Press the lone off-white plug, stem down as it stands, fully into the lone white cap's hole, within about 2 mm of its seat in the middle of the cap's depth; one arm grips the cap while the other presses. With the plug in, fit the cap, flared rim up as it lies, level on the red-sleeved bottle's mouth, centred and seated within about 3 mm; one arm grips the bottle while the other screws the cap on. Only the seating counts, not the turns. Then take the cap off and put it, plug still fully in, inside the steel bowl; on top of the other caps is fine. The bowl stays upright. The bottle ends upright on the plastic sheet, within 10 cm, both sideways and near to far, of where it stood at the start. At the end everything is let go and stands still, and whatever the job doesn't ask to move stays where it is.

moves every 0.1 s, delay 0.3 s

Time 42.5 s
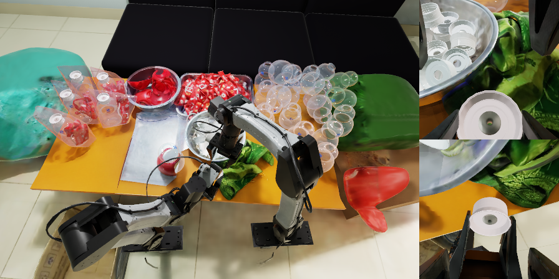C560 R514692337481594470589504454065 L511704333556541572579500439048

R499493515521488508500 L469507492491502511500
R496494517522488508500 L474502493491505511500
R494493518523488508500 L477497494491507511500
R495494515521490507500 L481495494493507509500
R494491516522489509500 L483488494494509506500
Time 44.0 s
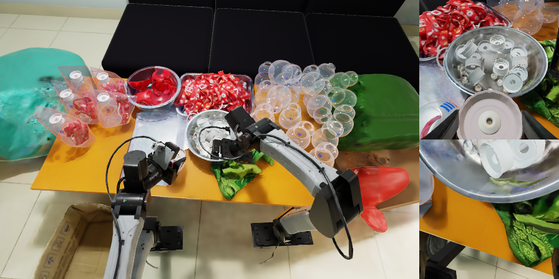C560 R516692341461592511592538509098 L474677339551543575582501443048

R484486514523489511500 L486497495500515497500
R482484514524488512500 L487498496501514497500
R479481515526486514500 L491497494501514496500
R476482515529484515500 L493494494502512496500
R475481514530483516500 L495494495502509495500
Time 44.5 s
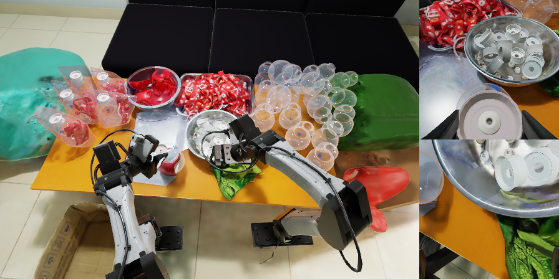C560 R515693342453586520587541527098 L461679342556547569578499437048

R472478515531483516500 L504495492501508495500
R470476516532483517500 L508494491500506494500
R467474516533482517500 L510493492500505494500
R466473515533482518500 L509494493499504493500
R464471514533482518500 L508494494499503493500
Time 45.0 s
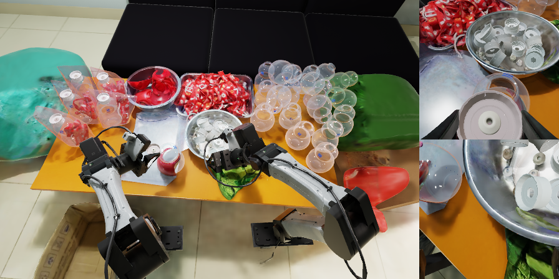C560 R511696342441576527577542548098 L456679343560547565573502432048

R463472513533483518500 L508494495499502493500
R463475512532483518500 L507493495499502493500
R463475510532483518500 L507493495499502493500
R463472510533483518500 L507493495499502493500
R464469509533483519500 L507494495498502492500
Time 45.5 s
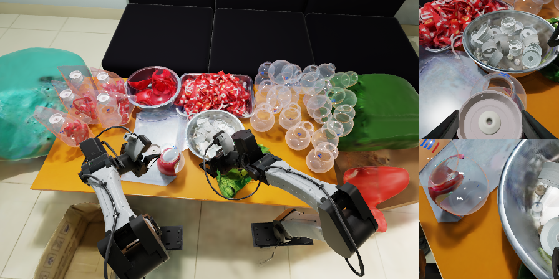C560 R501697343425558530557535575098 L456679342561546564572503430048

R471467508528487517500 L507494495498502492500
R475467506526489516500 L507495495498501493500
R477468505524490515500 L506496495498501494500
R479472503522490514500 L506496496498501495500
R482476502519491512500 L506496496498501495500
